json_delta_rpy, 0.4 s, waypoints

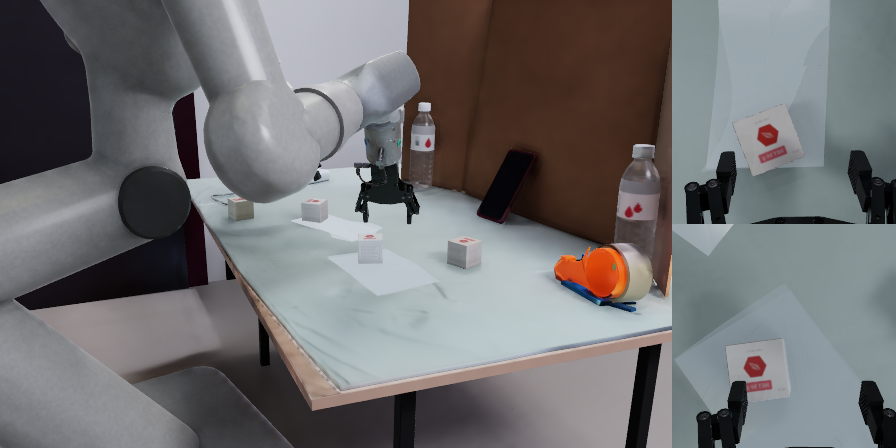R 412 -72 97, 34 36 -87, 73 -68 1, 69. L 429 253 101, 13 -48 -86, -97 -24 -1, 69. Camera -271 -976 416, 51 81 -29, 84 -54 0

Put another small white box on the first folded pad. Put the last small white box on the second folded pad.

{"right": {"position": {"x": 74.6, "y": -50.2, "z": -4.2}, "rotation": {"roll": 0.8, "pitch": 0.0, "yaw": -28.3}, "grip": 1.00}, "left": {"position": {"x": -78.6, "y": 104.6, "z": -5.5}, "rotation": {"roll": 0.4, "pitch": 0.1, "yaw": -10.6}}}
